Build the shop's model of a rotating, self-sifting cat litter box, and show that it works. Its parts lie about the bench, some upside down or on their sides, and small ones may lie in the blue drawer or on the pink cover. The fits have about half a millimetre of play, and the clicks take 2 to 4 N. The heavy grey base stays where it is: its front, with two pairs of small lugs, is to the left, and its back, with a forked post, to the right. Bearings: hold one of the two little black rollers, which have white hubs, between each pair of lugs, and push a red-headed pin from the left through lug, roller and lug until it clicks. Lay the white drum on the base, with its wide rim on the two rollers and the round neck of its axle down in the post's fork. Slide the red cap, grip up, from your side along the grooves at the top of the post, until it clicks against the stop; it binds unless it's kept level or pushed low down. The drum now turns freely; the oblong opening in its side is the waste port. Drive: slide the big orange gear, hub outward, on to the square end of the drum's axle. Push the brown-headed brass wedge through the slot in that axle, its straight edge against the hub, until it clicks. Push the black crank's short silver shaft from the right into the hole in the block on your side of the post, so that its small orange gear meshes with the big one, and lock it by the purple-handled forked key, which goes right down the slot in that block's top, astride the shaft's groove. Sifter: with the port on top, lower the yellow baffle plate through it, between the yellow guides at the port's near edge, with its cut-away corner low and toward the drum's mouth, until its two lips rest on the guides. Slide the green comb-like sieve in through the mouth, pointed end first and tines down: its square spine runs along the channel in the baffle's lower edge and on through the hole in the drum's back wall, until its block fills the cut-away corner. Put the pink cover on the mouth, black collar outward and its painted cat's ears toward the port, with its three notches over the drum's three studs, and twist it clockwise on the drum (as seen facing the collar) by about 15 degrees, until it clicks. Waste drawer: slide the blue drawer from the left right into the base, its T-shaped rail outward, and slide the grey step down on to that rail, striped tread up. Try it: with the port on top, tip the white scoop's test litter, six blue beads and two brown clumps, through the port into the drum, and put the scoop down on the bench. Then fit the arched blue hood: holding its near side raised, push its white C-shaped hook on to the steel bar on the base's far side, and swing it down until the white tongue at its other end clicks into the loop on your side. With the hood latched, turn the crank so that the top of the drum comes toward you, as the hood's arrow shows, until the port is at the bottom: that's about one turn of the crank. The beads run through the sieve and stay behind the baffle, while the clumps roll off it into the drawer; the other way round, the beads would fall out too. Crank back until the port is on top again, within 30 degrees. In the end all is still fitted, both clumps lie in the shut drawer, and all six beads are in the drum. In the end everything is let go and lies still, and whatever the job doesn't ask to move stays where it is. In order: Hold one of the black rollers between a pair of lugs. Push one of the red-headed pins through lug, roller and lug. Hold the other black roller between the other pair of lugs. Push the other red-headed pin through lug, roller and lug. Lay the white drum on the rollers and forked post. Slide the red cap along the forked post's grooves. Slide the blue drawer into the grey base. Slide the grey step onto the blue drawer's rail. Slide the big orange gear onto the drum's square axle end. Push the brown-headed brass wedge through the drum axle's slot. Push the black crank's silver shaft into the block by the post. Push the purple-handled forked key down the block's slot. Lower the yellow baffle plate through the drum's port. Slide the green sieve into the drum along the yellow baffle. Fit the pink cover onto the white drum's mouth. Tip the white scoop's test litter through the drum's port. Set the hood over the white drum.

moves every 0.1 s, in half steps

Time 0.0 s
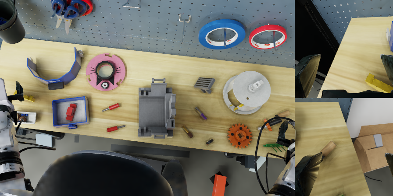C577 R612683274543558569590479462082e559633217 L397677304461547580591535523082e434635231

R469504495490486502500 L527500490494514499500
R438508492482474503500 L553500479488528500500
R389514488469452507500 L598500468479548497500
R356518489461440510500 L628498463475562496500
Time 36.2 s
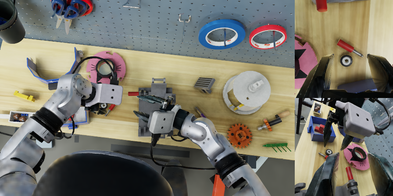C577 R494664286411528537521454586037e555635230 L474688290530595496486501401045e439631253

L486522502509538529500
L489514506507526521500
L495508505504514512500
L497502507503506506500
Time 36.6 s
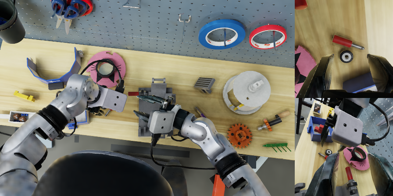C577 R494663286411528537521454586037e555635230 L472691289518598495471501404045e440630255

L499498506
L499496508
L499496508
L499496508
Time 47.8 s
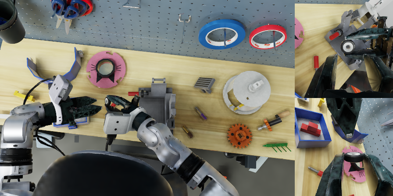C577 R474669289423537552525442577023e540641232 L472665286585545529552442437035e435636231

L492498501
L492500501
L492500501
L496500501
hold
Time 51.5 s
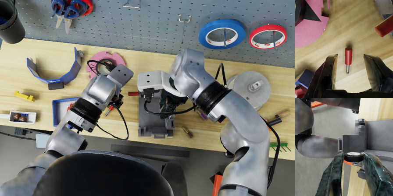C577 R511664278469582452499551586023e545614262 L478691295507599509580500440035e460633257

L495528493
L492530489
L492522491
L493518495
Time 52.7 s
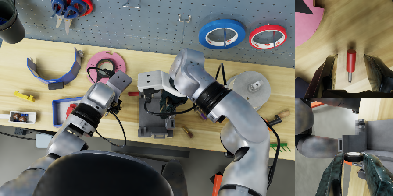C577 R511664278469582452499551586023e545614262 L477699293507599509580500440028e460634256

L497504494500498500464
L499502496500500500479
L497502496500500500490
L499502496500500500490
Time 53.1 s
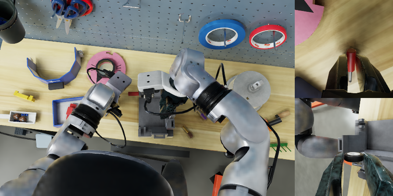C577 R511664278469582452499551586023e545614262 L477699293506599510580501440011e460635255

L500502498500500500490
hold
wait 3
L500486498
L500472500
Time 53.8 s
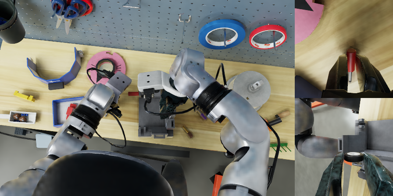C577 R511664278469582452499551586023e545614262 L476699293506599509580501440011e458635254

L482444501518518499490
L464426502534534498490
Re503480508 L454416501550556498490
Re503476508 L466414503556572497490
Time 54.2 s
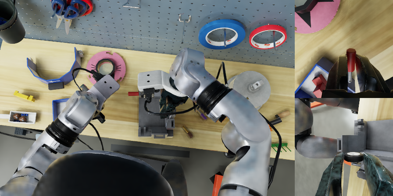C577 R511663278469582452499550587023e545613262 L466688292508596526566515426011e443635247

R479504495 L480430499551584502490
R460510492496500501490 L497442496543590505490
R446534495 L507460493532590513490
R443558497504504497490 L508472489525590518490
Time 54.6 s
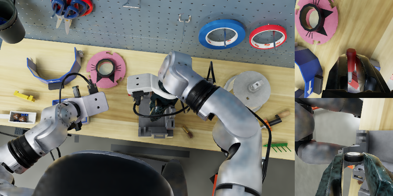C577 R503667276468580450497552585023e540614264 L462680290520589540519537409011e426627241

R458572501505504495490 L512482486520590523490
R479570506505504495490 L510488484517590528490
R500554510505504495490 L510490484517588532490
R506538509 L505494483516588534490
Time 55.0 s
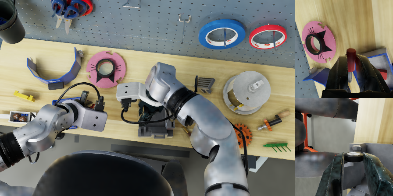C577 R498678275467581451499552585023e531619262 L464678287527589537464544418011e420618245

R507526505 L501496482516586534490
R504522501 L499496482516586534490
R502518498e496496503 L497498482516586536490
R504518497e498494502 L495496485516586536490
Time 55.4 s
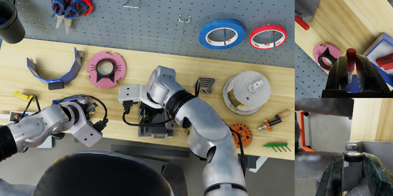C577 R498682274468582452500551586023e530620261 L465677284527591531420539455011e419612248

R499510496 L493496485516586538490
R503504504 L493496483516586538490
R503500506 L491498483516586538490
R503500508 L491496483516586538490
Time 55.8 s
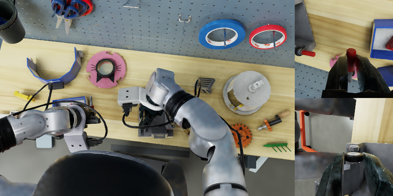C577 R498683273468581451499551586023e530620262 L465676281524594526403523507011e420609252

R503500508 L493496483516586538490
R503500508 L493496485516586538490
R503500504 L498500486516584538490
L502502486516584538490
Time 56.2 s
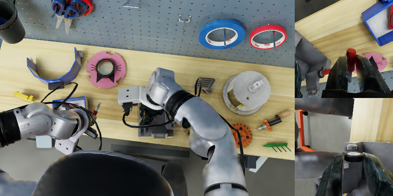C577 R498683274469582452500550587023e530620262 L466676278517596524418500558011e422609256

L510508484521582541490
L514512486523582543490
L532524487528578546490
L541534489535572551490
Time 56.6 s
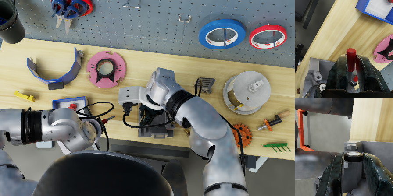C577 R498683274469582452500550587023e530620262 L472679274508595531460475588011e431615262

L543538491534562547490
L530534499536552545490
L519524505527536532490
L513518506518524523490
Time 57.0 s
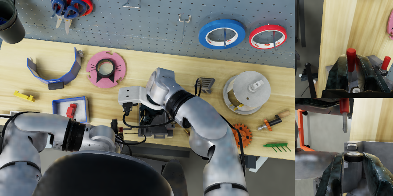C577 R498683274469582452500550587023e530620262 L479685272500589545496455589011e446626264

L506512509510510513490
L511508506505502505490
L511506508
L515506506
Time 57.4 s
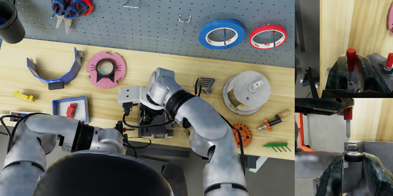C577 R498683274469582452500550587023e530620262 L481687272498588548501452588011e450627263

L509504507
L503500506
L499498506
L501498506
L501498506
L501498506
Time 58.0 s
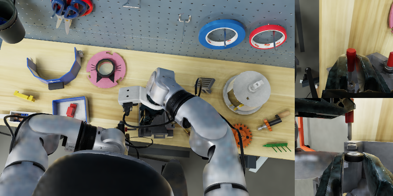C577 R498683274469582452500550587023e530620262 L482687272498588548501452588011e451628263

L501498504
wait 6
R500502500
R498502498
R497504496498500502490
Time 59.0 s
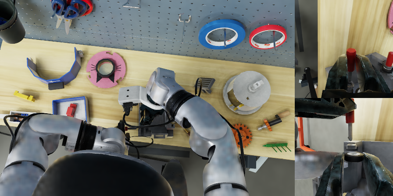C577 R498683274469582453500550587023e530620262 L482687273498588548500452588011e451628263

R497504494
R497506492
R496508490
R496510490
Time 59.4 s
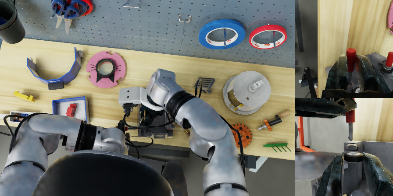C577 R498684274468582453500550587023e530620261 L482687273498588548500452588011e451628263

R496510490
R498514488
R500518486
R500514490
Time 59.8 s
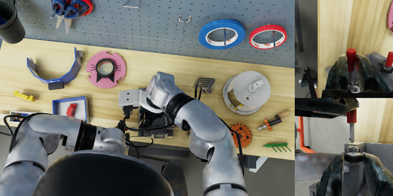C577 R498685272468582452499550586023e530622261 L482687273498588548500452588011e451628263

R501514492
R500514490
R501512492
R499508494
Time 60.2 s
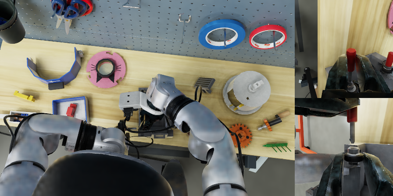C577 R498687272467582452499550586023e530622260 L482687273498587548500452588011e451628263

R501506496
R501504496
R499504496
R499504494
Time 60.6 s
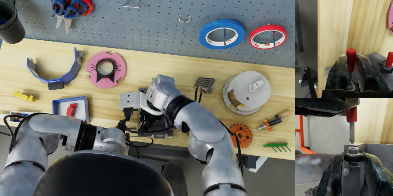C577 R498687271467582452500550586023e530622260 L482687273498587548500452588011e451628263

R501502496
hold
hold
hold
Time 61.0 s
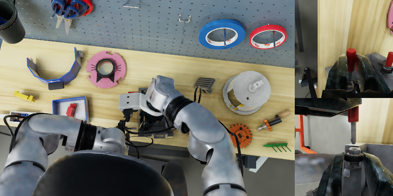C577 R498687271468582452499551586023e530623260 L482687273498587548500452588011e451628263

hold
L506500501502502498490
L512502500503504495490
L512502500503504495490
L512502498
L512500496
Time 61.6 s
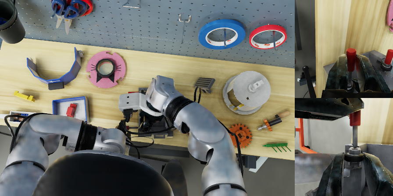C577 R498687271468582452499550586023e530623260 L484687273500587550500450587011e451628263

L512500496
L512500498e513494508
L514500500e516494510
L516500497
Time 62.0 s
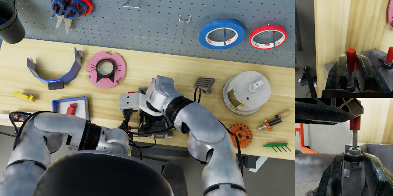C577 R498687271468582452499551586023e530623260 L485687273500587550501450587011e453627264

L520498499
L520498499499502496490
L514498500
L510498500
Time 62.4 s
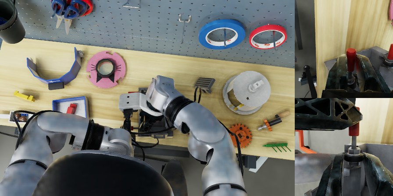C577 R498688271468582452499550587023e530623260 L486687273500587549501451587011e455627264

L510498498
L510498498
L508498499
L508498499
L506498499
L506498499
R500500500500500500514 L506498499
R500500500500500500509 L504498499
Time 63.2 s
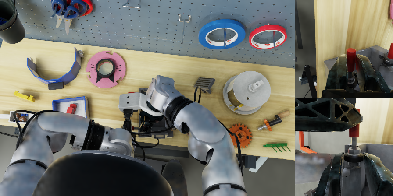C577 R498687271468582452499550586028e530623260 L487687273500587549501451587011e455627264

R500500500500500500506 L504498499
hold
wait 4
R501490508
R500480514
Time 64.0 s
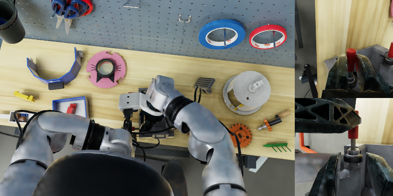C577 R498687271468582452499550586032e531622260 L487687273501587549501451587011e455627264

R504458522502502502500
R508442527504502501500
R523418527518502511500
R534404525529502518500
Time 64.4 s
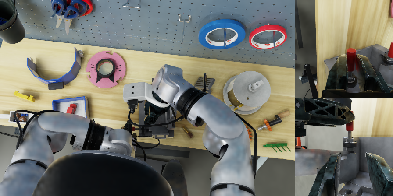C577 R503677277466585459501544590032e539617261 L487687273501587549501451587011e455627264

R553402526545504527500
R551406530556502535500
R550428530556502535500
R538444532554498534500
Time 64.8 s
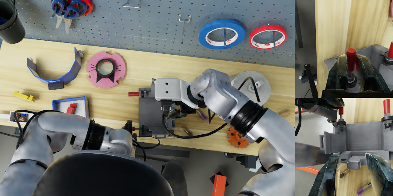C577 R516665281451586486500517599032e561611253 L488687273501587549501451587011e455627264

R521470529539498526500
R514490526529500518500
R505504519518500509500
R508510515509502503500
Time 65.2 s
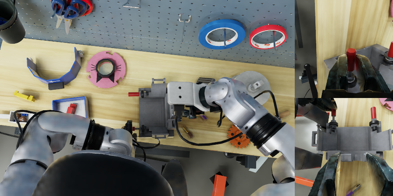C577 R518664284443582497499503600032e566611247 L488687273501587549501451587011e455627264

R506510511
R503514506
R505518503
R505518503
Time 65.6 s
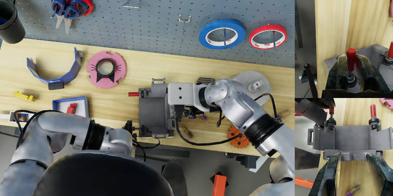C577 R518667284442582497498502600032e565613246 L488687273501587549501451587011e455627264

R505512505
R506510501
R508510499
R506510499497504496500
R508510499497504496500
R508510499497504496500
R506508499
R508510499
R508508499 L506500499
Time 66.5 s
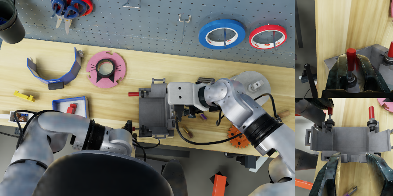C577 R518667285442581498498501600031e565613247 L488687273501587549501451587011e455627264

R508508499 L512502500
R508508499 L516500501
R508508499 L516498501502500498490
R508510499 L510498500
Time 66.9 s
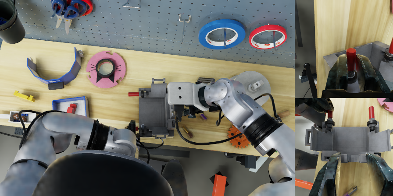C577 R518667285442581498498501600031e565613247 L490687273502587549501451587011e457628264

R508510499 L514498500
R508508499 L518498499
R508508499 L516498499
R508510499 L514498500
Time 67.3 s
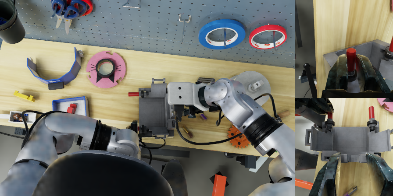C577 R518667285442581498498501600031e565613247 L491687273501587550502450587011e458628264

R508510499 L510498500
R508508499 L510498500
R508508499 L510498500
R508510499 L510498498
R508510499 L510498500
R508508499 L510498500
R508510499 L510498498
R504504499498502498500 L506498499
R500500500500500500500 L500500500500500500490
L502500500500500500514
L502500500500500500514
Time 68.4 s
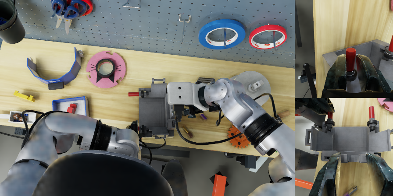C577 R518667285442581498498501600031e565613247 L491687274501586550501450586018e458628264

L502500498500500500510
L495506493
L495506493
L495506493
L495506493
L497506492
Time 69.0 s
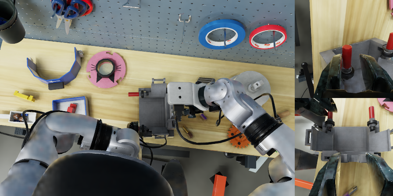C577 R518667285442581498498501600031e565613247 L492686274502586551500449586024e458628264

R506488501 L490494487
R512474500 L481480483
R539460504505498491500 L461466482487488494522
R563450512509494482500 L443458489477474485522
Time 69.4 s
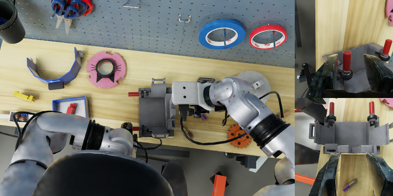C577 R523663284446584498497501600031e567610245 L486683272500588548496452587039e452626264

R600468518516486463500 L428464508463454472511
R629488522522478446500 L426470520455442461500
R651504522522476436500 L432476531454432457500
R660508523523476431500 L443478536458430456500
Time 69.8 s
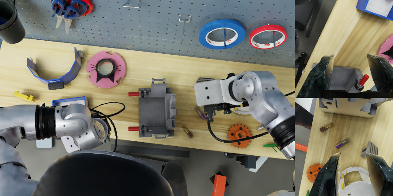C577 R545661288474597503483492598031e570603243 L470679275503597523456481588045e433616263

R644508527524476425500 L453484532463422461500
R627506532523476419500 L453490532467416469500
R597504539524478413500 L461496523467412473500
R577502540526480411500 L459498525470410479500
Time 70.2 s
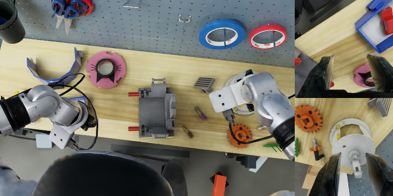C577 R565663293520597515463493593031e570602244 L461678279512599507418506557045e425610259

R559500539523482419500 L465502522473406482500
R552494536523486427500 L467502520473404486500
R541492528518490446500e486528512 L466504518474404488500
R536490521514494461500e491524506 L467504520474404490500
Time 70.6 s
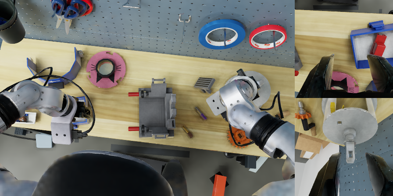C577 R571665297552581528452501588031e567607248 L456680281517598498402517503045e423610257

R527488514509500478500 L469506519474404492500
R514486512507502491500 L469504519475402494500
R511490506503502495500 L471506519475402494500
R509490507 L471506519474402492500
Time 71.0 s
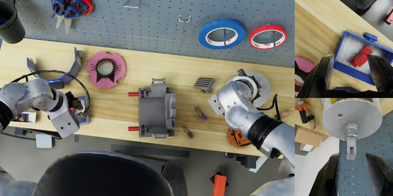C577 R572664298556577530451502587031e566608248 L451682282522597493417515446045e423612255

R509490507 L471506519476404492500
R507492505 L469504519476404492500
R507492505 L473504519479414493500
R505494503 L475502518481422495500
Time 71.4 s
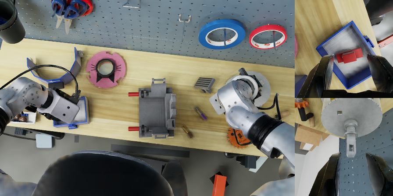C577 R573663299557577530451502587031e566608248 L447684284529595493456507410045e422614253

R504496501 L480500515485442496500
L484498513489460498500
L489496510496478499500
L491496508500488500500
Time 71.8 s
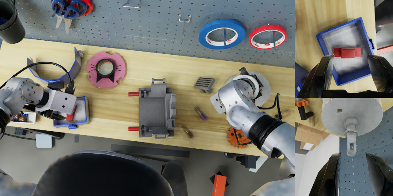C577 R573663299557576530452501587031e566608248 L445685285532595493476501403045e422614253

L493496505502494500500
L495494507
L495494507
L495494507
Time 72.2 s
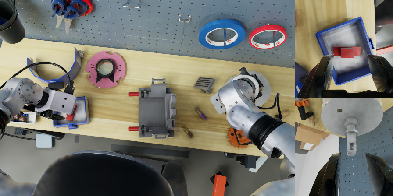C577 R573663299557576530452501587031e566608248 L445685285532595493477501403045e422614253

L495496505
L496496503
hold
hold
